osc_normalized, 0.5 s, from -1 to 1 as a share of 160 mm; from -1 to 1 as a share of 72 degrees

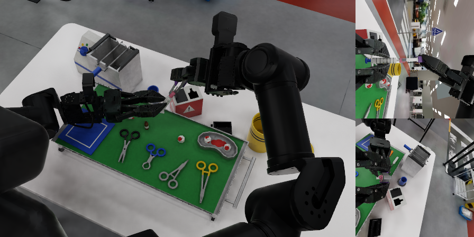R 560 -63 248, 29 58 -76, 46 -78 -42, 25. L 528 -21 156, 50 -87 1, -87 -50 -1, 15. Camera -14 -316 1007, 50 23 -83, 42 -91 0

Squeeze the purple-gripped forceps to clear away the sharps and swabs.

[-0.004, 0.003, 0.000, 0.000, 0.000, 0.000, 1.00, -0.004, 0.021, -0.047, -0.003, -0.003, 0.002, 1.00]
